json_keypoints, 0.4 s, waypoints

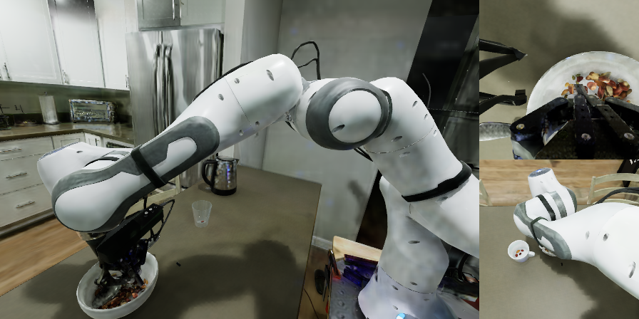R 573 291 47, -27 -18 -95, -9 98 -16, 0. Camera 224 526 497, 40 -86 -31, -89 -44 8
{"arm": {"points": [605.7, 313.1, 160.1, 574.3, 281.3, 48.3, 572.4, 301.0, 45.0]}}

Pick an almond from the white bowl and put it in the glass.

{"arm": {"points": [606.3, 312.7, 158.0, 574.2, 281.2, 46.3, 572.4, 301.0, 43.0]}}
